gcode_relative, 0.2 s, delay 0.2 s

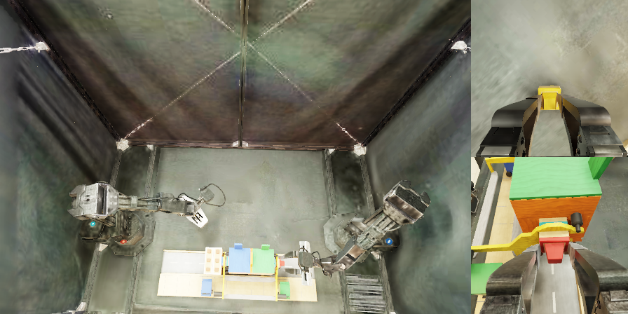R -122 -167 114, 1 87 -49, 100 -1 0, 30. L 74 182 28, 14 -15 -98, -70 -72 1, 20. Camera -224 7 1240, 44 1 -90, 3 -100 0

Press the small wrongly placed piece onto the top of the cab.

T1 G91 G1 X0.0 Y0.0 Z0.0 A0.0 B0.0 C0.0 S0.0
T2 G91 G1 X-1.4 Y-1.0 Z32.1 A-0.4 B-0.2 C-0.2 S0.0
